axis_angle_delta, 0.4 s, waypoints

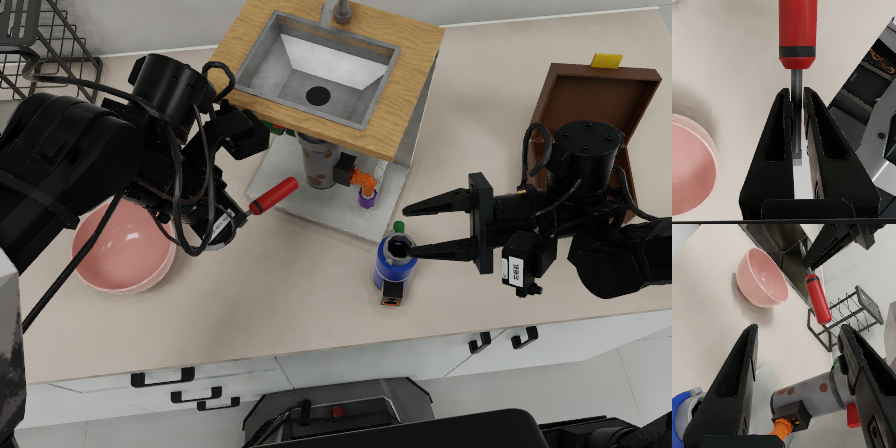R 271 -101 242, 5 99 -12, 63 6 78, 44. L 322 103 224, 11 -36 -93, -83 -54 11, 5. Camera 54 20 763, 41 -6 -91, -14 -99 0

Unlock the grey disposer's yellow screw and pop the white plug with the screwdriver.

right position: -0.1 0.1 0.2; rotation: -0.63 -0.72 -0.31 0.4; gripper: 4.4
left position: -5.3 -9.4 2.0; rotation: 0.12 -0.44 -0.89 25.3; gripper: 0.0
